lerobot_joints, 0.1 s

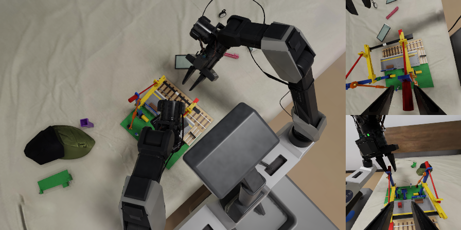R joints 13 110 -100 51 49 -72, 373 -116 280, -7 81 -59, 100 4 -6, 28. L joints -53 114 -106 56 20 48, 311 38 250, 22 -13 -97, -97 8 -24, 34. Camera 207 104 1060, 15 -14 -98, -67 -74 0
{"right_j1.pos": 13.3, "right_j2.pos": 110.1, "right_j3.pos": -100.0, "right_j4.pos": 50.8, "right_j5.pos": 49.4, "right_j6.pos": -72.4, "right_grip.pos": 30, "left_j1.pos": -52.7, "left_j2.pos": 114.2, "left_j3.pos": -106.2, "left_j4.pos": 56.0, "left_j5.pos": 19.5, "left_j6.pos": 48.1, "left_grip.pos": 36}

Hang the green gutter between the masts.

{"right_j1.pos": 13.4, "right_j2.pos": 113.1, "right_j3.pos": -108.2, "right_j4.pos": 54.8, "right_j5.pos": 54.6, "right_j6.pos": -68.8, "right_grip.pos": 37, "left_j1.pos": -48.1, "left_j2.pos": 109.8, "left_j3.pos": -102.4, "left_j4.pos": 55.8, "left_j5.pos": 18.9, "left_j6.pos": 52.1, "left_grip.pos": 36}
